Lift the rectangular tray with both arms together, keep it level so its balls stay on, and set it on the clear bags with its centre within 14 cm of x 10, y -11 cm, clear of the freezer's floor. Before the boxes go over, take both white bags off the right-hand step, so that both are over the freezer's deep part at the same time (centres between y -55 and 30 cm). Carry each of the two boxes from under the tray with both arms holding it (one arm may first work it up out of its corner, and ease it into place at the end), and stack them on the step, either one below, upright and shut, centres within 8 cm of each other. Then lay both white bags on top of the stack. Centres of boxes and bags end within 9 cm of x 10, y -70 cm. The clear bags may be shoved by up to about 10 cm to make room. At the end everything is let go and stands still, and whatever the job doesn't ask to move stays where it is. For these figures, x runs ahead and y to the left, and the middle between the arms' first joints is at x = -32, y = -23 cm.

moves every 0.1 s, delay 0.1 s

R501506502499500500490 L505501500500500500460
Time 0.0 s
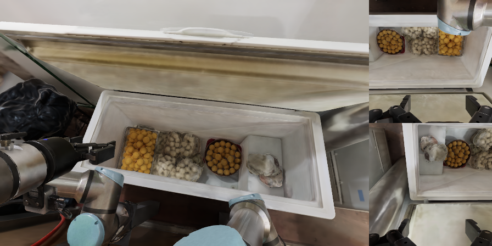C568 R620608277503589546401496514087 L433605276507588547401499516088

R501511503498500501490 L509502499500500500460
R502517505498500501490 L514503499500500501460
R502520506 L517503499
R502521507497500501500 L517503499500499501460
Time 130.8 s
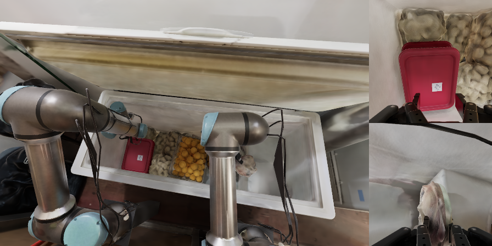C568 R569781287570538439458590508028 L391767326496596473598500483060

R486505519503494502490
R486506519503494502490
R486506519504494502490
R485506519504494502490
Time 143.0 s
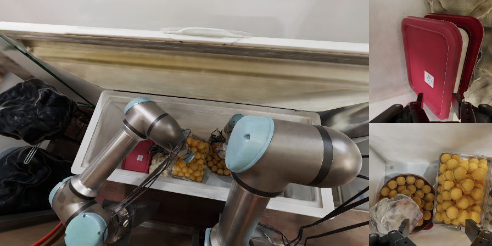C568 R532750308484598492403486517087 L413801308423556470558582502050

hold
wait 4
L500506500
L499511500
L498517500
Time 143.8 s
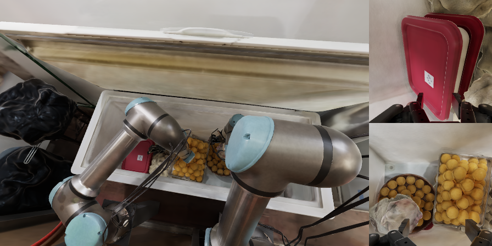C568 R532750308484598492403486517087 L413802307422555470557582502050

L498521500
L497523499
L497521499500501500500
L494520498
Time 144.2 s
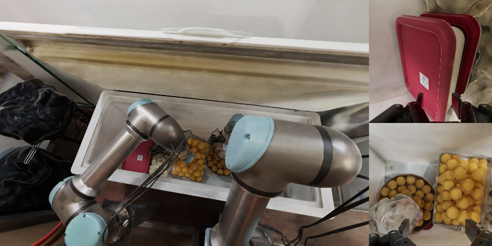C568 R532750308484598492403486517087 L412806307422555470557582502050

L491519497
L488516497
L486514496
L485512496
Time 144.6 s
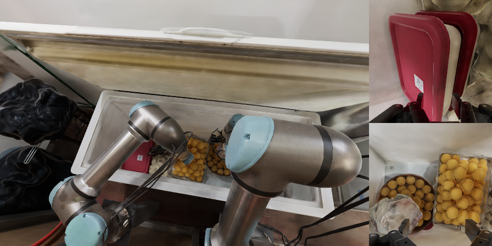C568 R532750308484598492403486517087 L411811307422555471557582501050

L484511496
L487508496
L491506497
L494503498500500500460
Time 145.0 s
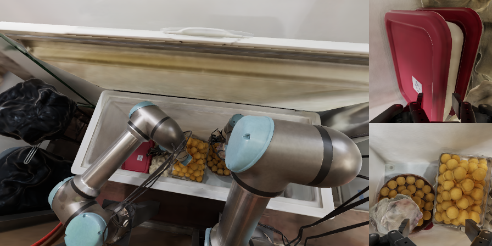C568 R532750308484598492403486517087 L407813306422555471557582501050

L497502499500500500460
L498501500500500500460
hold
L499500500500499500460
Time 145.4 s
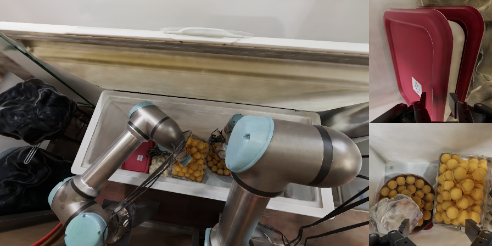C568 R532750308484598492403486517087 L406814305422555471557582501035

L499500500500499500471
L500500500500500500472
L500500500500500500472
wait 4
L500496500498501498490
L500491500496503496490
L499486500494505493490
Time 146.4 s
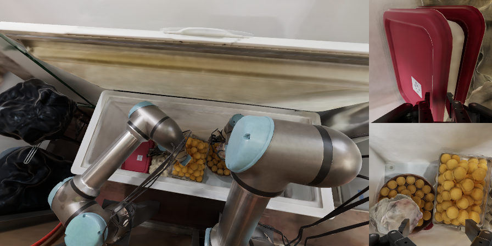C568 R532750308484598492403486517087 L406814305422555471558582501028

L500481501493506491490
L501480501493506491476
L505480502494505490477
L509479502495504489477
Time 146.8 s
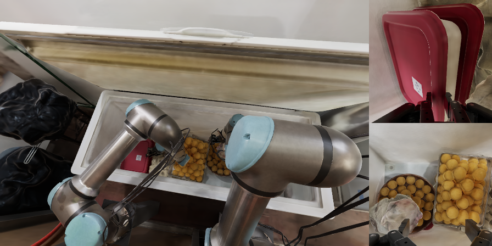C568 R532750308484598492403486517087 L405810305424558471562578494023

L512479501496503489490
L516481501497502489490
L518483500498502490490
L521484500498501491490
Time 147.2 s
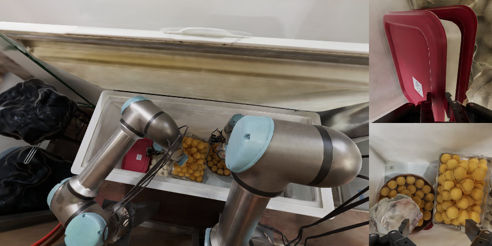C568 R532750308484598492403486517087 L407806305429564471569572489023

L518488500499501493490
L520490500499500494490
L522492500499500496490
L524493499499500497490
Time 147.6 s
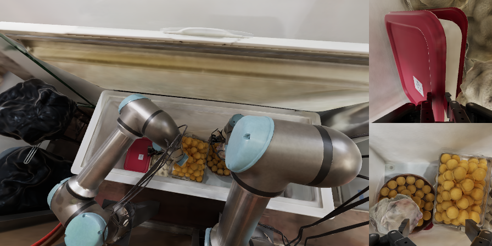C568 R532750308484598492403486517087 L411803305432568470573567488022

L522494499
L523494499500500498490
L524494499
L526494499500500497490
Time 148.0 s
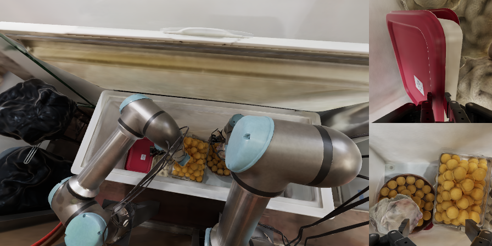C568 R532750308484598492403486517087 L416801304434568470574566487021

L524495499
L524495499
L525495499
L526495499500500498490
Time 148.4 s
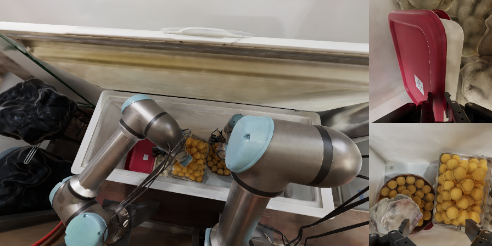C568 R532750308484598492403486517087 L421800304435570470575565487020

L524495499
L524495499500500497490
L525495499
L526495499
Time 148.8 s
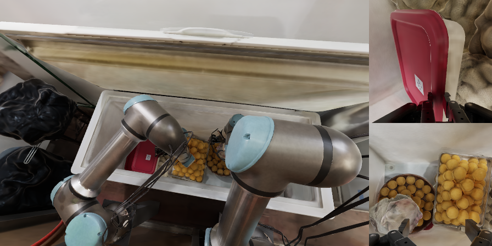C568 R532750308484598492403486517087 L426800303436570470576564487019

L524496499
L524497499
L524498499500500498490
L523499500
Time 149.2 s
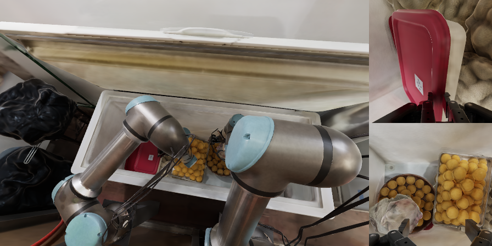C568 R532750308484598492403486517087 L431799303436571470577563487019

L522499500
L520500500
L519502500
L518503500
